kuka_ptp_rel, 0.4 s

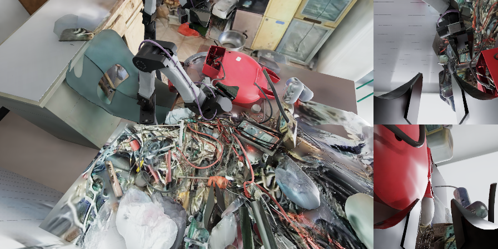R joints -27 104 48 26 -82 -99, 420 -338 154, 55 83 -7, 33 -14 93, 45. L joints -31 107 63 53 79 80, 305 -63 271, -35 -94 3, -2 -2 -100, 43. Camera 171 -829 810, 3 45 -89, 100 -7 0

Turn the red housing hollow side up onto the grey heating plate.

R: PTP_REL {A1 -1.14, A2 21.55, A3 7.73, A4 30.08, A5 -0.89, A6 16.54}
R: GRIP(72.5)
L: PTP_REL {A1 8.32, A2 -0.16, A3 -7.82, A4 -1.48, A5 1.64, A6 1.02}
L: GRIP(86.1)
